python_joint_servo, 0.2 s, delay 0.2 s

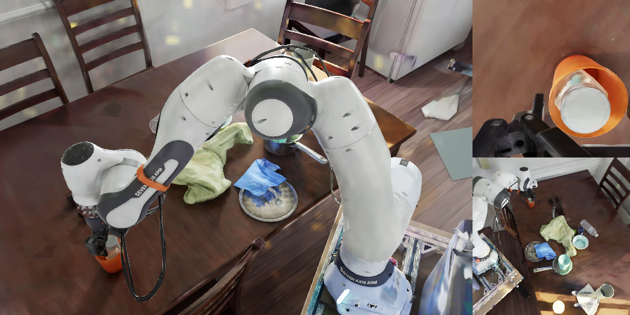R joints -7 36 26 -105 -21 137 22, 615 197 109, 0 0 -100, -17 98 0, 74. Camera 63 586 1060, 29 -63 -72, -90 -43 1
arm.servo_j([-0.114, 0.622, 0.457, -1.835, -0.373, 2.392, 0.379])
arm.gripper.move(0.074)

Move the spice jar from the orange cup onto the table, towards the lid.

arm.servo_j([-0.113, 0.631, 0.457, -1.822, -0.374, 2.391, 0.380])
arm.gripper.move(0.075)
